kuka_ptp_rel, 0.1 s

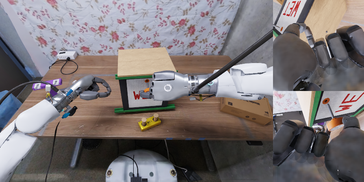R joints -59 -59 1 -143 -81 49 -7, 371 -22 242, 74 27 -61, 6 -94 -35, 38, tips -60 -141 229, -60 -192 232, -20 -142 134, -1 -145 130, 17 -145 120. L joints 88 33 -13 -125 5 -10 -20, 413 145 203, 6 -76 -64, 100 9 -1, 0, tips -67 163 209, -69 170 211, -35 150 115, -16 152 116, 7 157 113. Camera 42 28 609, 68 1 -74, 0 -100 -1

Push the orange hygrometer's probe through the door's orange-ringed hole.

R: PTP_REL {A1 0.91, A2 0.11, A3 -0.83, A4 0.56, A5 -0.24, A6 0.09, A7 -0.08}
R: GRIP(0.0)
